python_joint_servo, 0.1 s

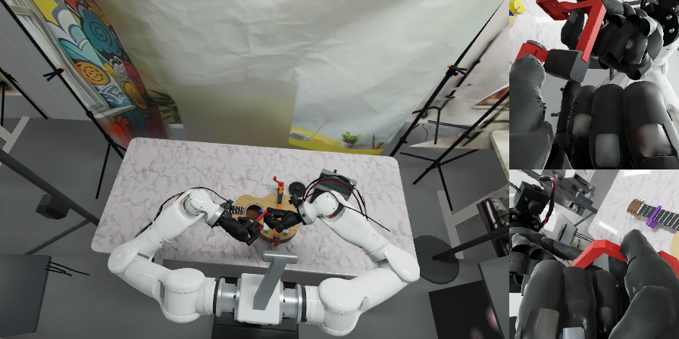R joints -38 -32 37 -120 -141 -9 -70, 329 -12 355, 56 55 -62, 78 -61 15, 6, tips 28 -146 201, 33 -143 182, 12 -122 113, 25 -126 115, 25 -115 98. L joints 56 -31 -56 -125 129 -30 76, 271 38 359, 43 -53 -73, -67 -73 14, 33, tips -17 146 191, -6 179 196, -9 130 109, -4 126 98, 9 126 85. Camera -80 13 1416, 50 3 -87, 7 -100 0
right.servo_j([-0.659, -0.563, 0.646, -2.089, -2.465, -0.153, -1.216])
right.gripper.move(0.006)
right.move_thumb(0.028, -0.146, 0.201)
right.move_index(0.033, -0.143, 0.182)
right.move_middle(0.012, -0.122, 0.113)
right.move_ring(0.025, -0.126, 0.115)
right.move_little(0.025, -0.115, 0.098)
left.servo_j([0.983, -0.540, -0.978, -2.188, 2.258, -0.520, 1.320])
left.gripper.move(0.033)
left.move_thumb(-0.017, 0.146, 0.191)
left.move_index(-0.006, 0.179, 0.196)
left.move_middle(-0.009, 0.130, 0.109)
left.move_ring(-0.004, 0.126, 0.098)
left.move_little(0.009, 0.126, 0.085)

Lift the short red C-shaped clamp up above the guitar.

right.gripper.move(0.000)
left.servo_j([0.957, -0.568, -0.962, -2.167, 2.270, -0.535, 1.324])
left.gripper.move(0.036)
left.move_index(-0.006, 0.178, 0.196)
